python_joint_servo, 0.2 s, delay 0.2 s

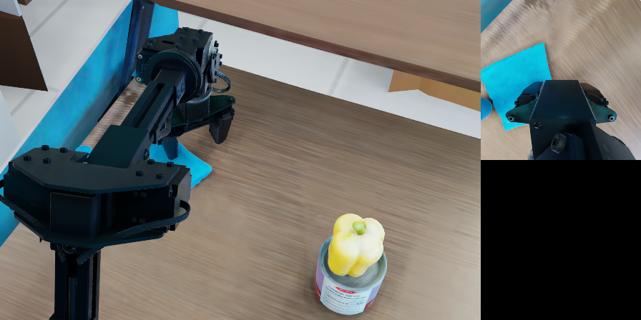R joints 17 35 -16 5 65 -38, 412 139 25, 8 10 -99, 80 -60 0, 49. Camera 7 -127 572, 57 29 -77, 45 -89 0
arm.servo_j([0.302, 0.615, -0.278, 0.084, 1.136, -0.660])
arm.gripper.move(0.049)

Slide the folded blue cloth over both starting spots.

arm.servo_j([0.199, 0.272, 0.282, 0.073, 0.914, -0.474])
arm.gripper.move(0.050)
